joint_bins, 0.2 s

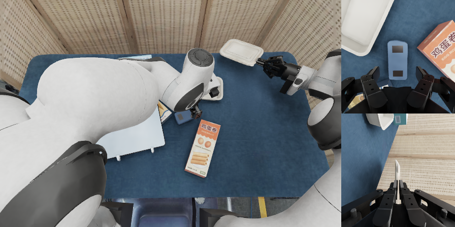R joints -31 52 1 -87 84 100 86, 708 -391 115, 53 83 -18, 9 16 98, 4. L joints -26 20 -9 -123 5 143 -20, 470 -76 95, 1 0 -100, -89 -45 -1, 70. Camera 137 -19 826, 38 2 -92, 6 -100 0

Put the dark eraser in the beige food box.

128 128 128 128 128 128 128 0 128 129 128 128 128 129 128 211
